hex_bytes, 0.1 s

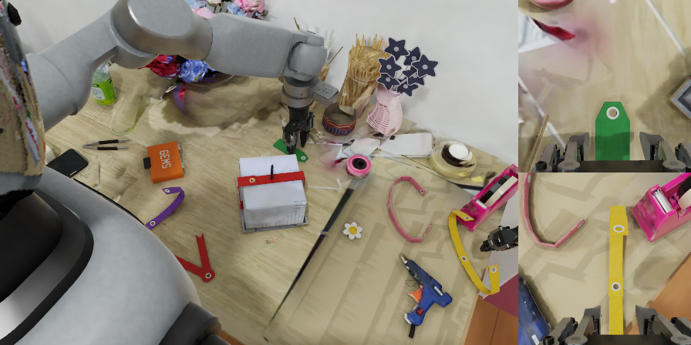R 465 734 351, -4 97 23, 99 0 14, 31. L 104 826 678, 5 100 -5, -62 -1 -78, 48. Camera 848, 0 81 59, 100 0 0

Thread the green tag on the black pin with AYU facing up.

800800800800800800AE47FD7FF816800800800877
